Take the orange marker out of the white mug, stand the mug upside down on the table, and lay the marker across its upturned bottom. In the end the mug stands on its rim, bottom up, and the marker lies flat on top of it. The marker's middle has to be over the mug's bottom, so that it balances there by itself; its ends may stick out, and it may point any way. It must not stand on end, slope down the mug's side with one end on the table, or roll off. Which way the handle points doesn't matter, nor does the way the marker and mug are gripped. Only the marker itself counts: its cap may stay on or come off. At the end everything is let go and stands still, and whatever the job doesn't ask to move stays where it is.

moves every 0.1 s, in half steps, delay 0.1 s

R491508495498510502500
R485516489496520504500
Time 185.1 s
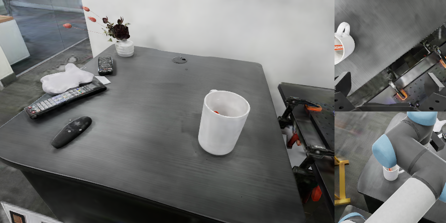C539 R565503357499600501581501559085

R465540473491546511483
R446560457485568515483
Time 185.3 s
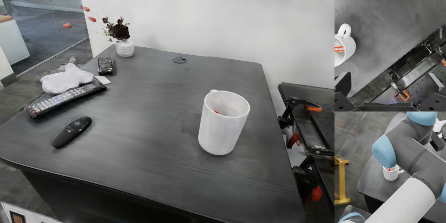C539 R564503357498600501582501557085

R424586439476596518467
R407606424468618521467
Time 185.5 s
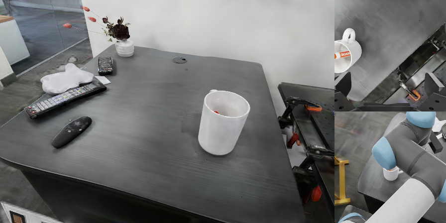C539 R562505355495600499587504549085

R396618415459632518464
R391626408451640517468
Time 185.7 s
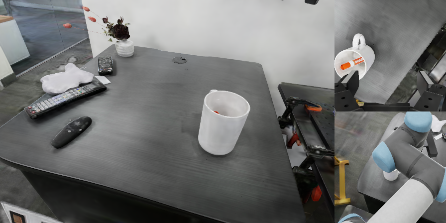C539 R557510352490599496595511529068

R389632406445642511470
R391638406440640506473
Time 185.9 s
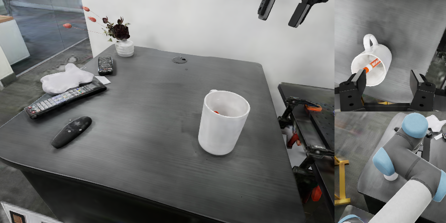C539 R548519345482598490598517492045

R399634413440628502483
R410630420442614497486
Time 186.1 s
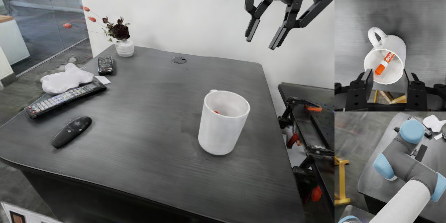C539 R543525341477596486593518469036

R432608434451590496495
R449588449461568496500
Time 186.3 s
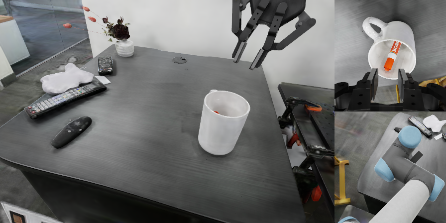C539 R536533337472594481582513444025

R469560465474542496500
R484538477484524498500
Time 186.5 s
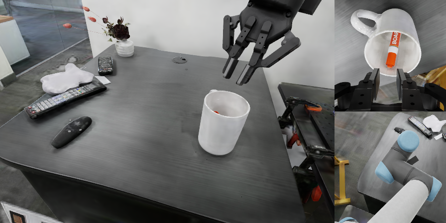C539 R531540332468592476568505427021

R495524486490512497500
R499514490494506499500
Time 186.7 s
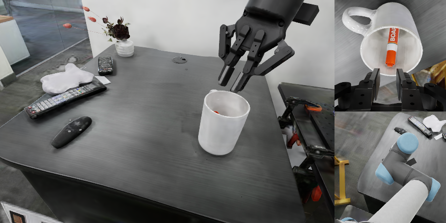C539 R530542331467591475563502422021

R501510494
R503508494
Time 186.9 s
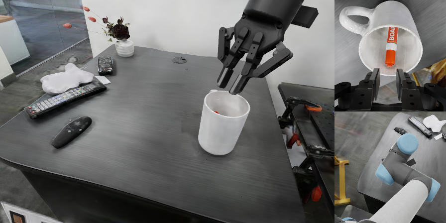C539 R530543331466591474562501421021

R504506496
R504506498
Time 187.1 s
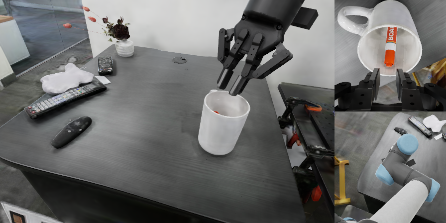C539 R530543330466590474562500421021

R502502498
hold
